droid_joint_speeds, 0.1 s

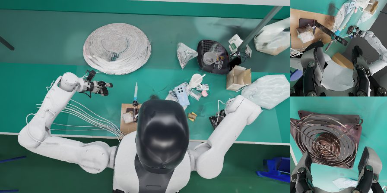R joints -146 59 67 -87 -56 -18 -23, 276 -531 38, -17 -5 -98, 95 27 -17, 100. L joints -24 -10 27 -97 -67 18 -60, 399 269 293, 15 -77 -62, 39 -53 75, 52. Camera 20 40 1330, 31 0 -95, 4 -100 1

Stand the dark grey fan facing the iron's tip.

[-0.10, 0.01, -0.01, 0.08, 0.00, -0.13, -0.09, 0.06, 0.00, 0.00, 0.00, 0.00, 0.00, 0.00, 0.00, 0.57]
